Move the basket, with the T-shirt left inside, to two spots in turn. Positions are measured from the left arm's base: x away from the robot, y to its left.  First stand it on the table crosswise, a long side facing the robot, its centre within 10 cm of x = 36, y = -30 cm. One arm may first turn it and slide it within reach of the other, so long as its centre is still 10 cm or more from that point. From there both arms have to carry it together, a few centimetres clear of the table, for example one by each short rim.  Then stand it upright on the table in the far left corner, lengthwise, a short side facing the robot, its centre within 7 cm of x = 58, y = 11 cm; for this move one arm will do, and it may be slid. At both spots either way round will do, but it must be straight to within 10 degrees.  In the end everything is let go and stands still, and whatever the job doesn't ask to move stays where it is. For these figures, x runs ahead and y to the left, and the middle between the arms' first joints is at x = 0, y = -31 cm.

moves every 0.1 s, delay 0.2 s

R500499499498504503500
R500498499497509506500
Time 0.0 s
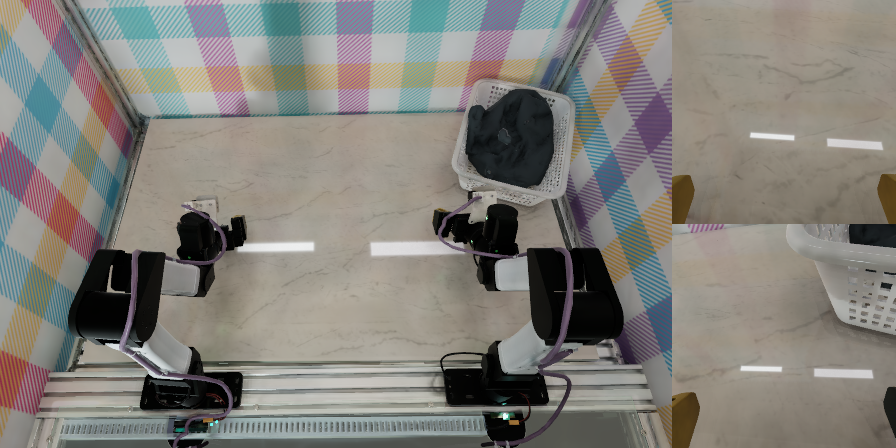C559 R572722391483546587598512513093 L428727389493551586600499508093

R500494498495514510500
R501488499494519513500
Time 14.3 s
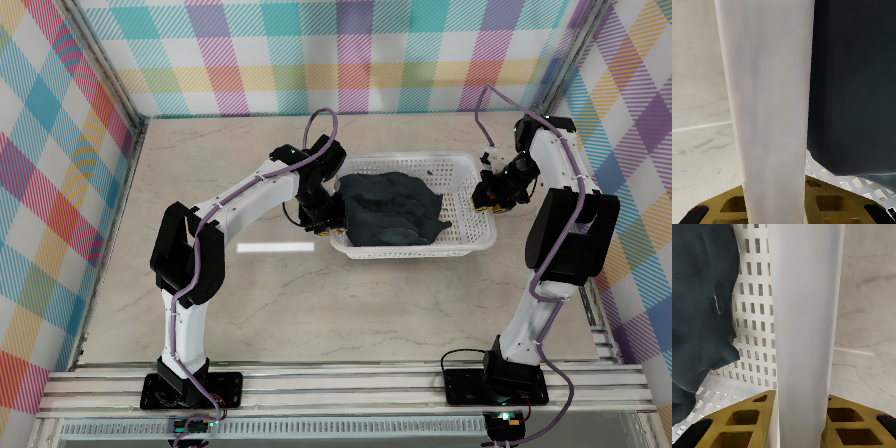C559 R580712383466594495594534503012 L501714371534594496594466503011

R498486502503500500490 L499485503504498499490
R498487502503500500490 L499486503504498500490
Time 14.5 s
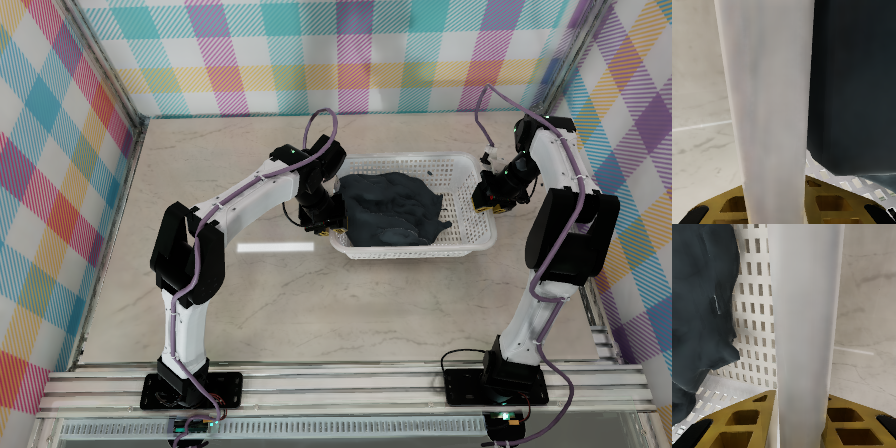C559 R580712383466594495594534503012 L501713371534594496594466503011

R498489502 L498487503503498500490
R498492502 L498489503503499500490
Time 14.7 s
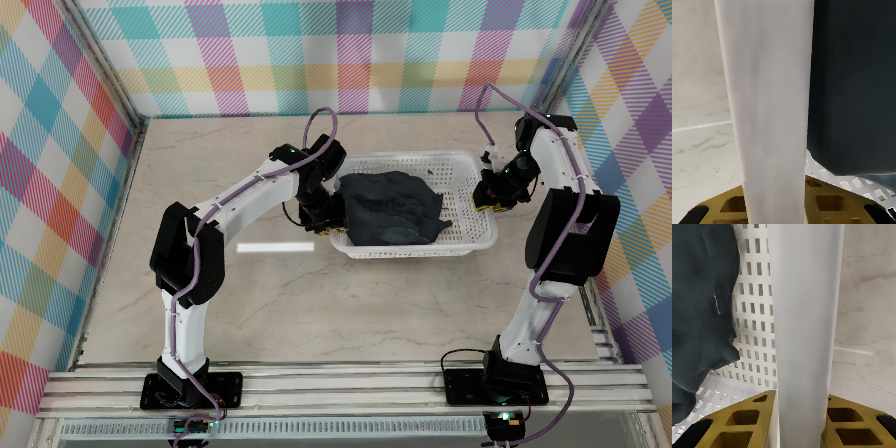C559 R580711383467594495594533503012 L501713371534594496594466503011

R499494502 L499493503503499500490
R500495501 L500495503
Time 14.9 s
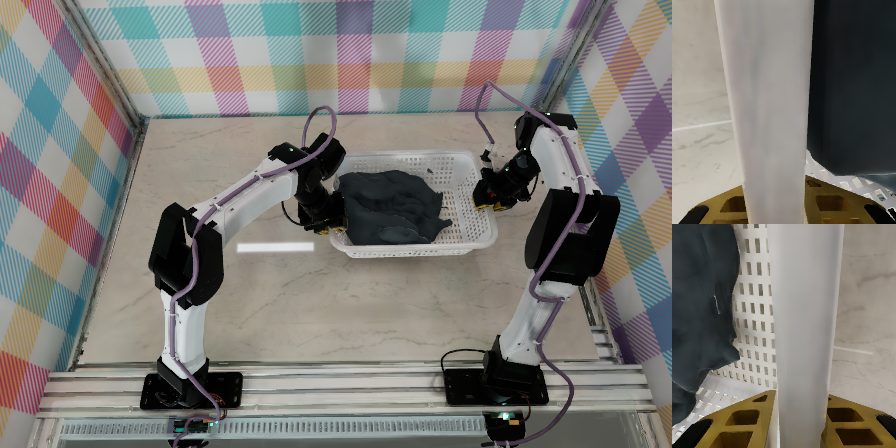C559 R580710383466594495594534503012 L501711371534594497594466504011

R502496501 L501497503
R502498501 L501499503
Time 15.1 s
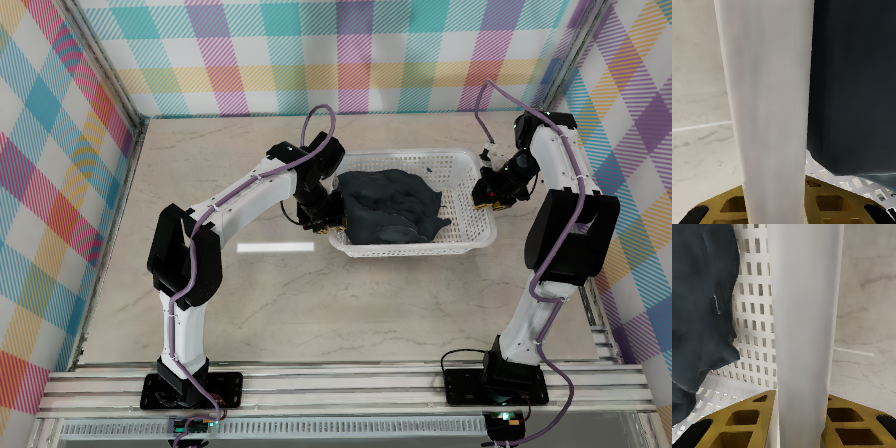C559 R579709384466594495594534504012 L501711371534594498594467504011

L501500503
R502501501 L502501503
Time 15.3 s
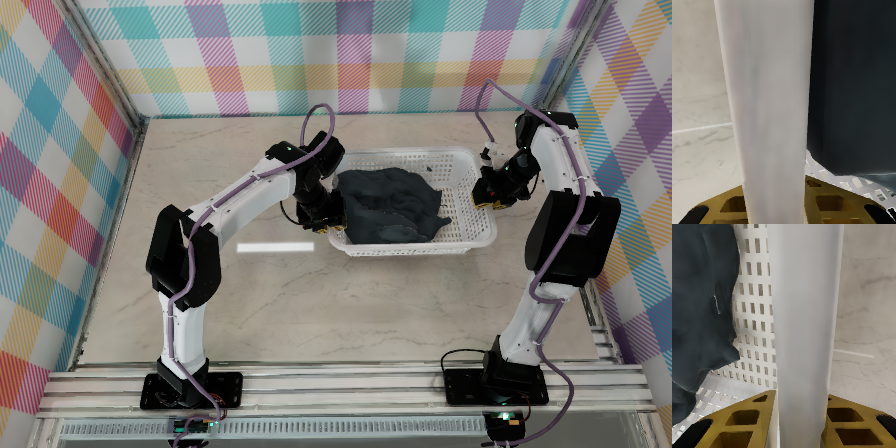C559 R579708384466594496594534504012 L501710371534594498594467503011

R502501501 L502501503
R502501501 L502501503
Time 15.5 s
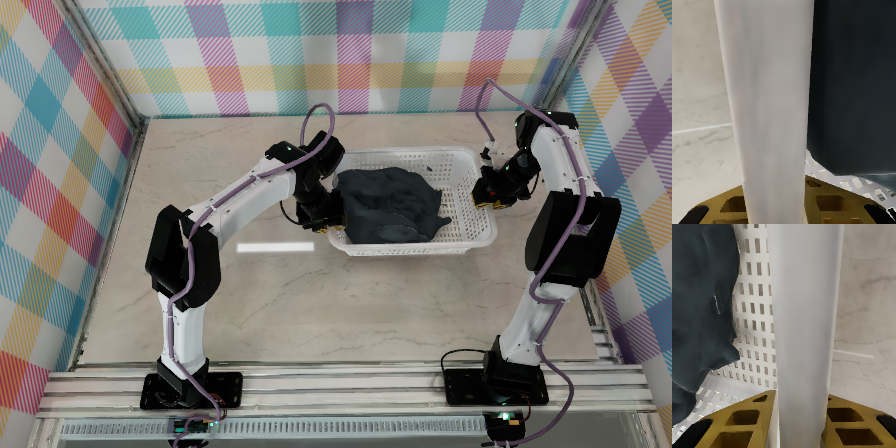C559 R579708384466594497594534504012 L501710371534594499594466503011

R502501501 L502501503
R502501501 L502501503
R502501501 L502501503
L502501503
L501501502
R489501499 L489501502
R477501498 L477501501
R463502496500502499490 L463501498
R452504494 L453501496
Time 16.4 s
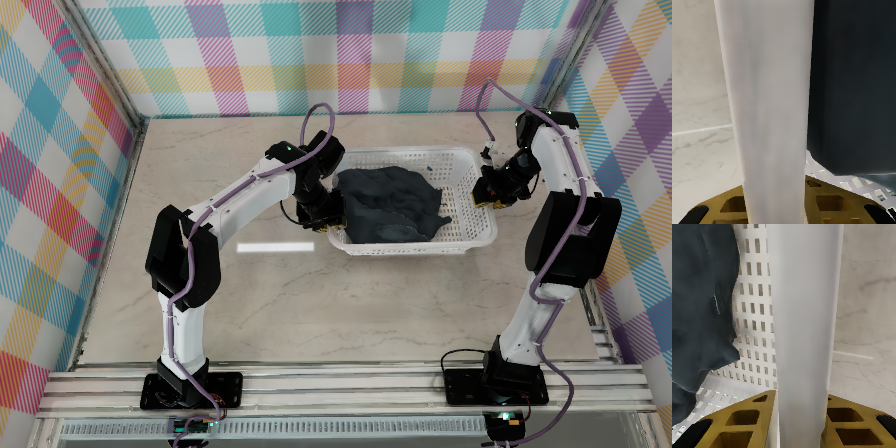C559 R579708384466594498594534504012 L500710371534594500594466503011

R453505493 L454502495498501500490
R454507493497501500490 L455504494
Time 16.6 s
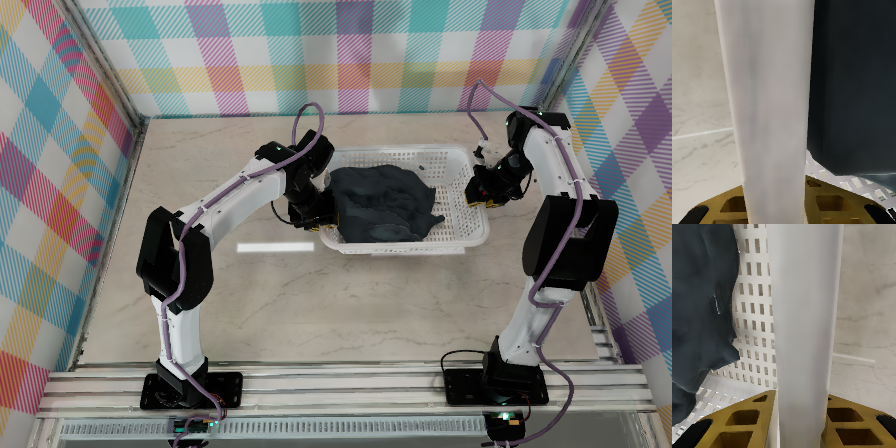C559 R573707384467594499594533504012 L494709372534594501594466502011

R454510491496501500490 L455506493497501499490
R456511489496501500490 L457508491496501499490
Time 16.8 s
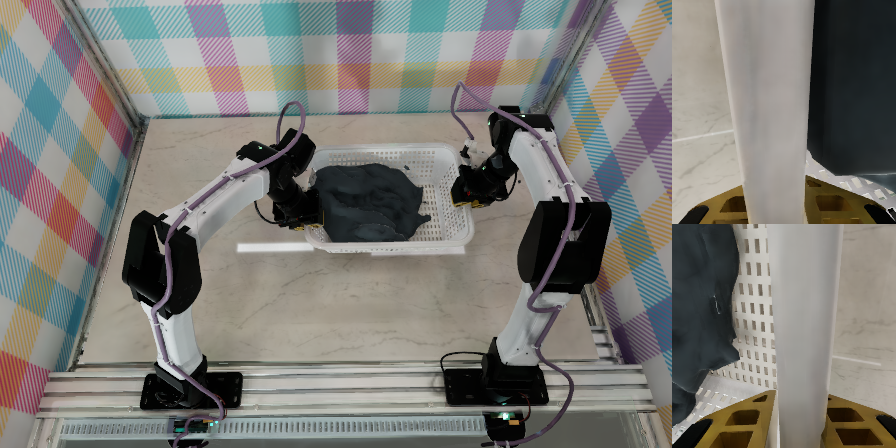C559 R566706384466594501594534504012 L487709372534594502594466501011

R456514488496502500490 L457511491496501499490
R457517488496502499490 L458514491497501499490
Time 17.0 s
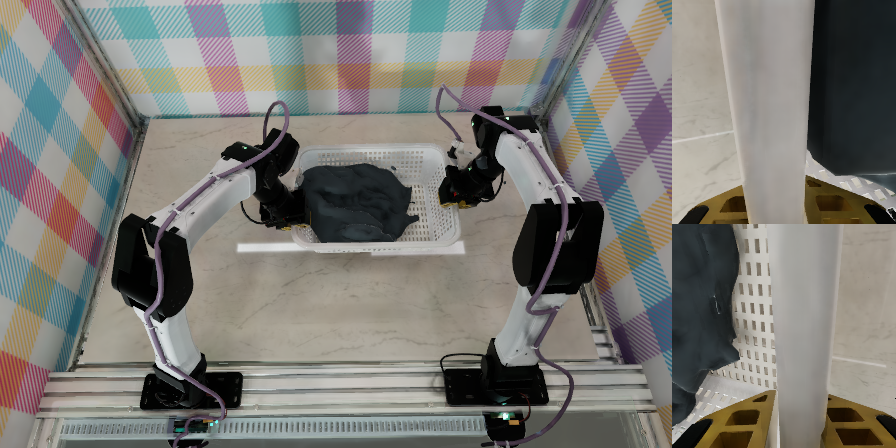C559 R559707384466594501594534504012 L480709372534594502594466500011

R456520489496501499490 L458517491497501499490
R460528491497501499490 L462525492497500499490
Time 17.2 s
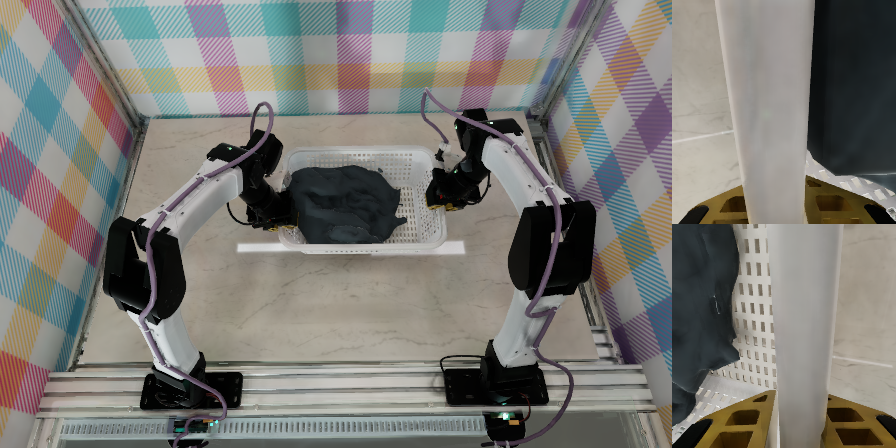C559 R552708383466594501594534503012 L473710372534594501594466500011

R465537493 L467533494
R475535495 L477531495
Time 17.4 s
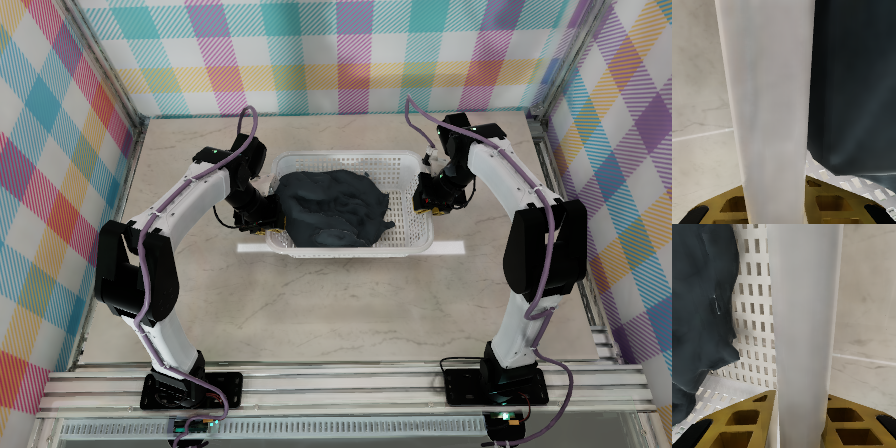C559 R545710381466594500594534502012 L467712371534594500594466500011

R484531498 L487527497
R491529501 L493524499
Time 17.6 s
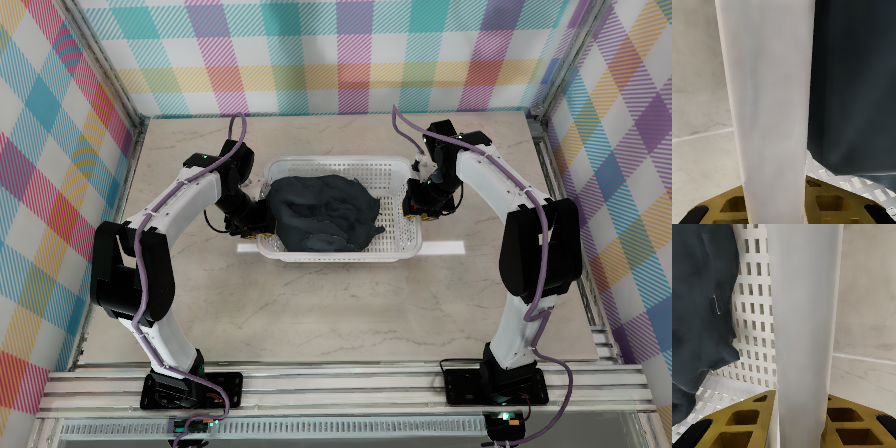C559 R541714380467594500594533501012 L462716370534594499594466499011

R493527500 L496521498
R494524499497499500490 L496518496497499499490
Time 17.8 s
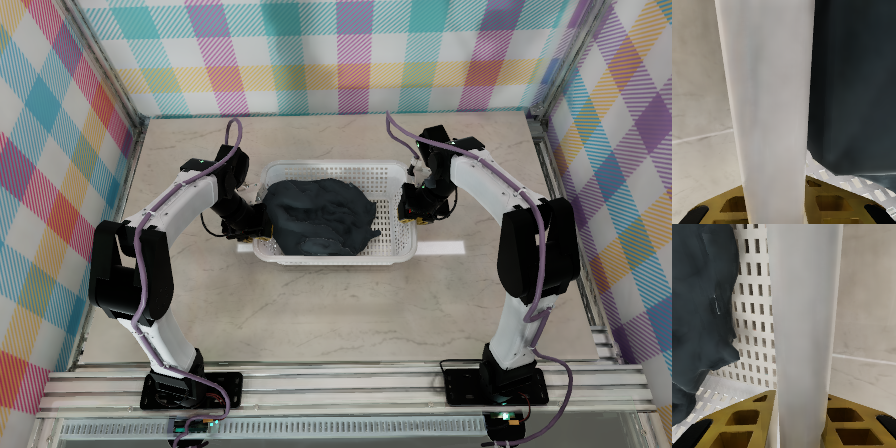C559 R539716380467594501594533501012 L460719370535594500594465498011

R494519499497499500490 L496513496497499499490
R494518498496499500490 L496512496496499499490
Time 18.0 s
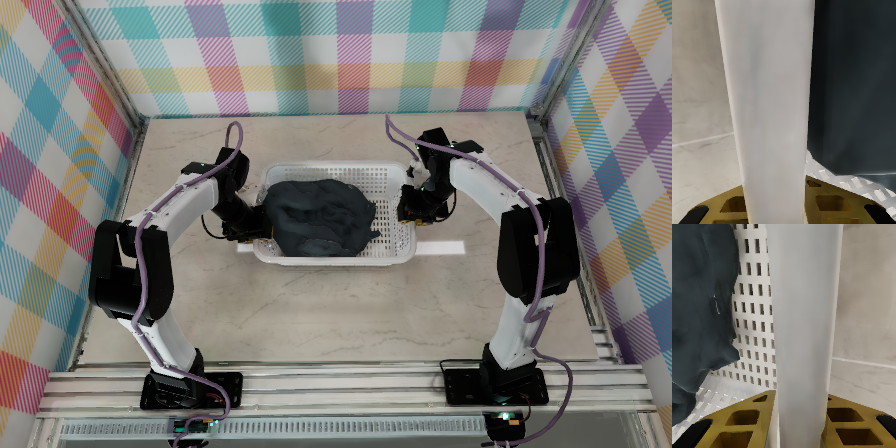C559 R539718380467594502594533501012 L460720371535594501594465498011

R495517496496499500529 L495511494496499499530
R497516496495499500529 L495510494495499499530
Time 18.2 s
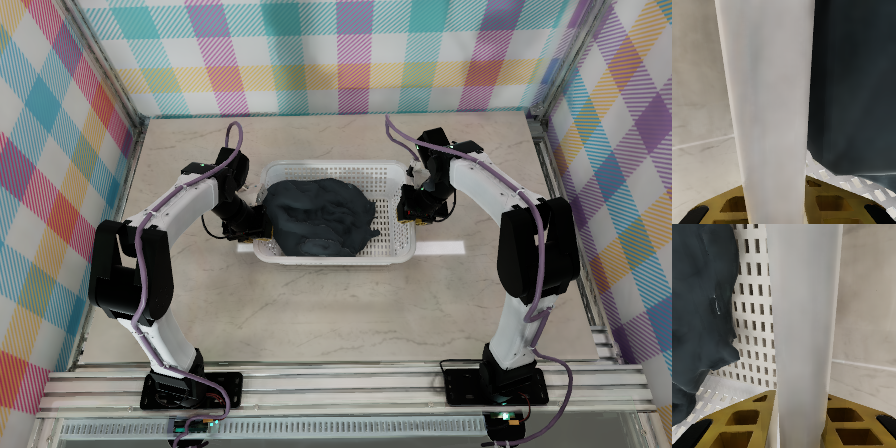C559 R539718380467594502594533501012 L460721371534594501594466498011

R502505496496498500521 L495509492495500499522
R508495497497497499500 L497510485493502500500
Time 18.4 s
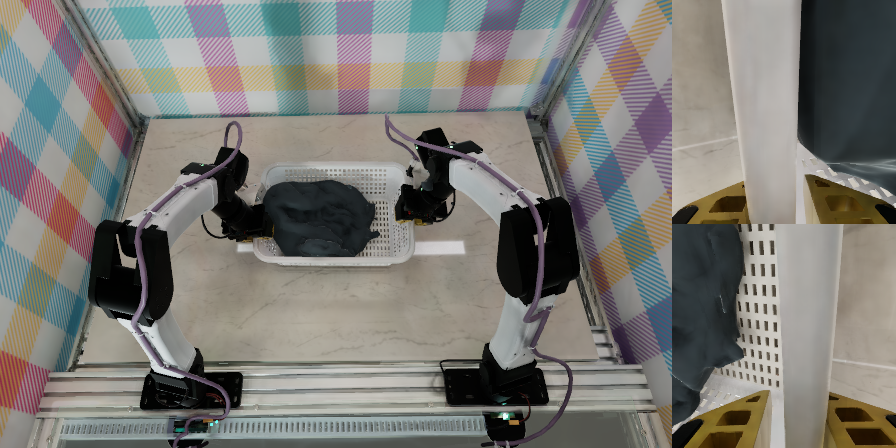C559 R538718380466594502594534500029 L459721373534594504594466499029

R513482498498496498500 L498510483492504500500
R515471500499495499500 L498510482492504500500
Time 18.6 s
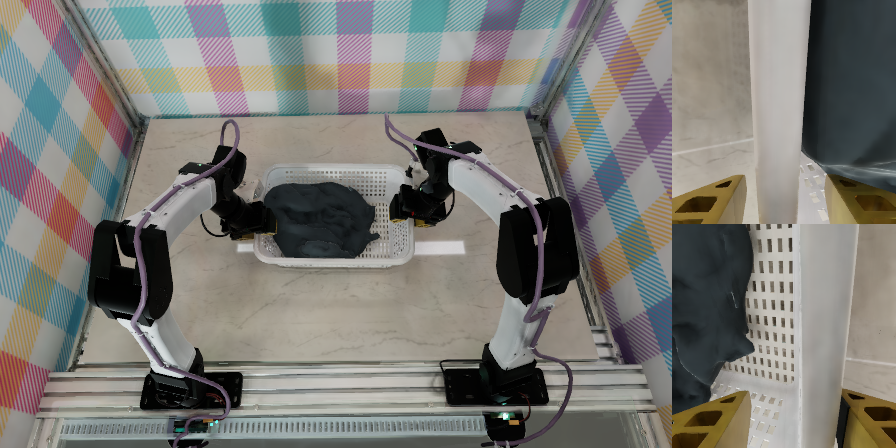C559 R538718379466594501594534498039 L459721374534594506594465501040

R517468502500495499500 L498510482492504500500
R515477498500494499500 L498510482492504500500
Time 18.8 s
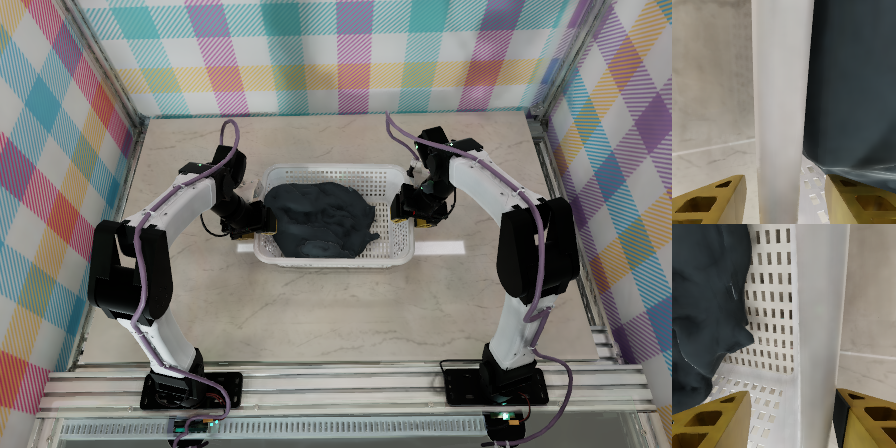C559 R539715379466594500594534497039 L459721374534594506594466502040

R513481495500493498500 L499509484493504500500
R511483494500492499500 L499508486493503499500
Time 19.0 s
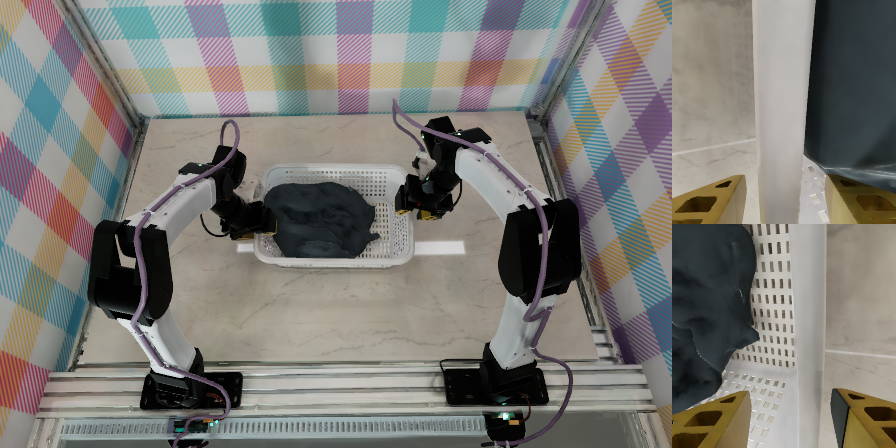C559 R541710381466594500594534495039 L459721374534594506594466501040

R511481497502492499500 L500505489495502499500
R511482499503493499500 L501502493497501499500
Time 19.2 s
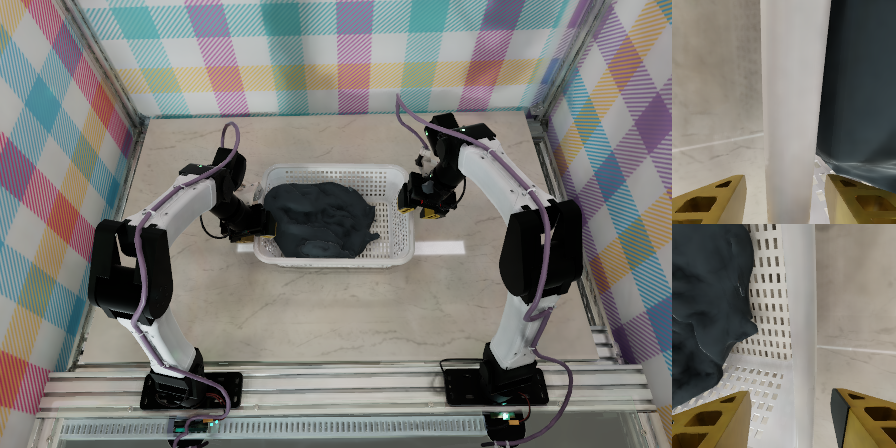C559 R542708380466594499594534494039 L458722372534594503594466501040

R509485499502493499500 L502500497
R508487499502492499500 L502499499
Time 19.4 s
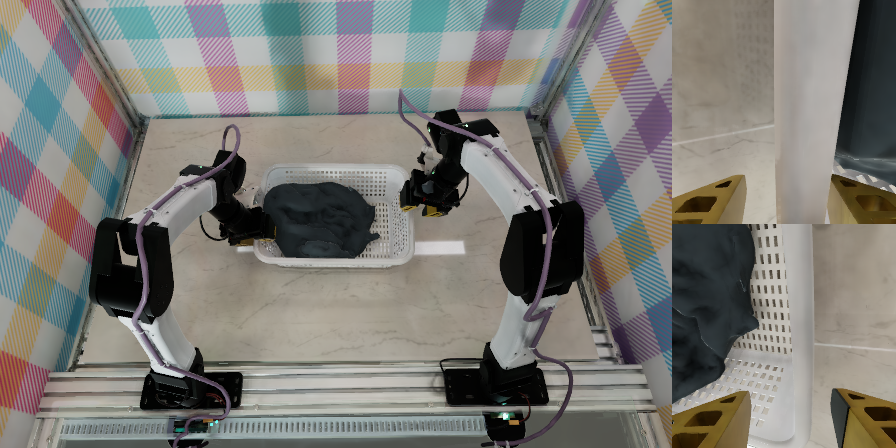C559 R543706380466594498594534494039 L458723371534594500594466501040

R508488500503492499500 L502499500
R509489500503492499500
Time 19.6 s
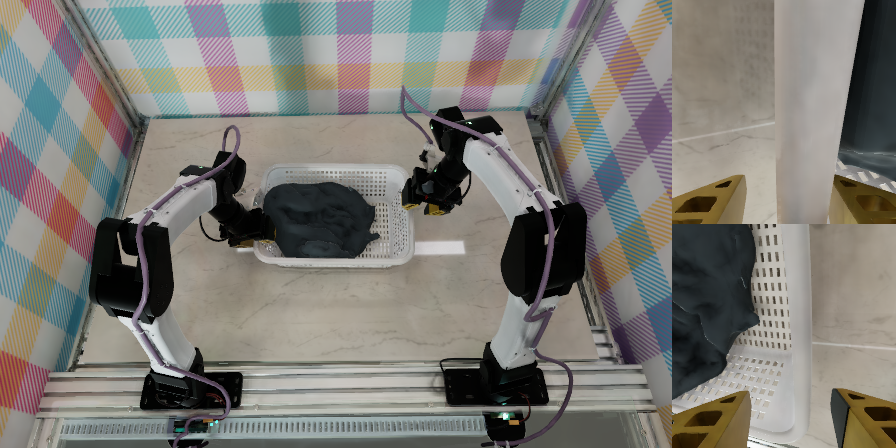C559 R543704379466594498594534494039 L458723370534594499594466501040

R509489500502493499500
R508491501503493499500
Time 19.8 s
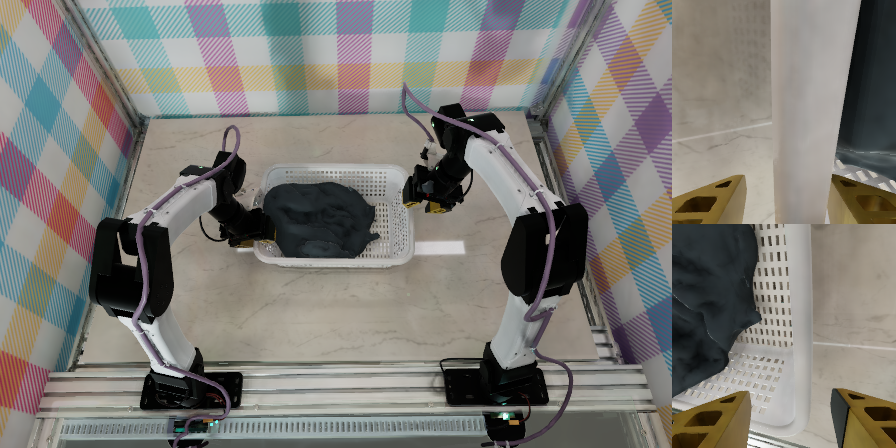C559 R544702379466594498594534494039 L458723370534594499594466501040

R507494501503493499500
R506497500502492499500
